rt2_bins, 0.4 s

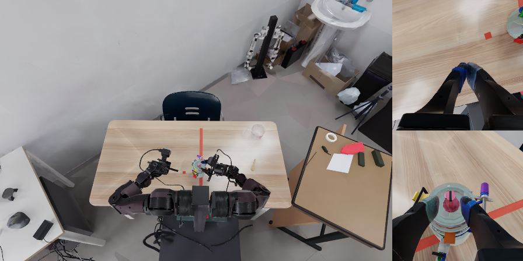R 296 4 125, 34 88 -33, 93 -36 0, 26. L 261 193 185, 41 -11 -91, -27 -96 0, 0. Camera -195 22 1337, 51 1 -86, 2 -100 0

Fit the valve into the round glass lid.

0 128 128 127 128 128 128 194 128 128 128 128 128 128 255
